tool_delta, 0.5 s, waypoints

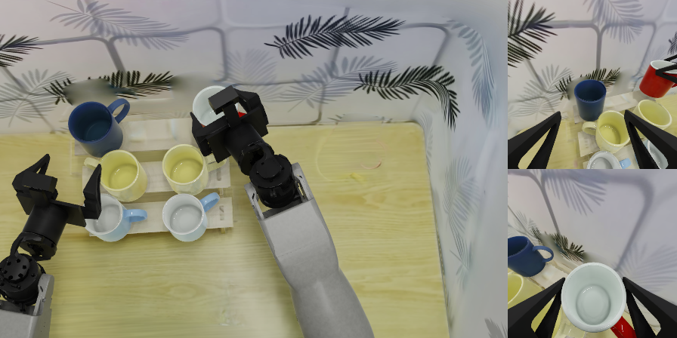R -65 1004 388, -48 42 77, 85 0 53, 81. L -304 993 275, 21 30 93, 98 -1 -22, 89. Camera 1292, 0 96 26, 100 0 0

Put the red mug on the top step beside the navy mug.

R539436530510503496484 L500500500500500500501
